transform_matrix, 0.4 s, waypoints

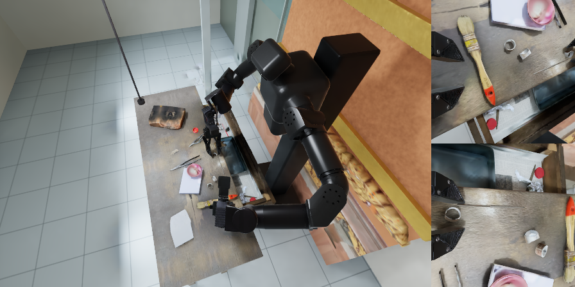R 314 27 22, -4 50 -87, 100 9 0, 37. L 338 361 97, -11 -41 -91, -97 26 0, 37. Camera 433 690 1074, -11 -57 -82, -98 19 0
right matrix: -0.077 0.996 -0.042 0.314 0.863 0.087 0.498 0.027 0.500 0.002 -0.866 0.022; gripper: 0.037
left matrix: -0.234 -0.966 -0.106 0.338 -0.876 0.257 -0.408 0.361 0.422 -0.002 -0.907 0.097; gripper: 0.037

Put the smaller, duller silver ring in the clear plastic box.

right matrix: -0.077 0.996 -0.043 0.314 0.862 0.088 0.499 0.027 0.501 0.002 -0.866 0.021; gripper: 0.003
left matrix: -0.234 -0.966 -0.107 0.338 -0.876 0.257 -0.408 0.360 0.422 -0.002 -0.907 0.097; gripper: 0.038
